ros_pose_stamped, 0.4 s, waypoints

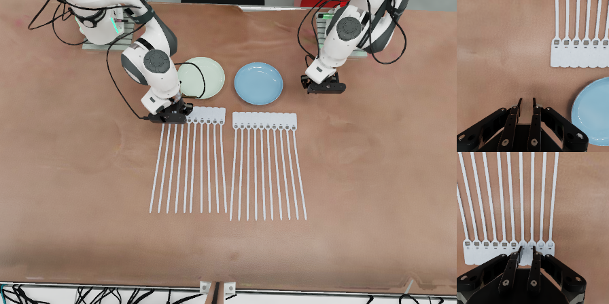R 389 -171 33, -1 0 -100, -3 -100 0, 28. L 269 359 41, -1 0 -100, -1 -100 0, 27. Camera 860 20 1022, -31 1 -95, -2 100 1
right_pose: {position: {x: 0.3895, y: -0.1705, z: 0.0326}, orientation: {x: -1.000, y: 0.015, z: 0.007, w: 0.001}}
right_gripper: {position: 0.0276}
left_pose: {position: {x: 0.2692, y: 0.3587, z: 0.0410}, orientation: {x: -1.000, y: 0.005, z: 0.004, w: 0.002}}
left_gripper: {position: 0.0275}

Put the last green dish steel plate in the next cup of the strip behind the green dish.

right_pose: {position: {x: 0.3885, y: -0.1683, z: 0.0312}, orientation: {x: -1.000, y: 0.018, z: 0.009, w: 0.003}}
right_gripper: {position: 0.0275}
left_pose: {position: {x: 0.2693, y: 0.3593, z: 0.0402}, orientation: {x: -1.000, y: 0.004, z: 0.004, w: 0.002}}
left_gripper: {position: 0.0274}
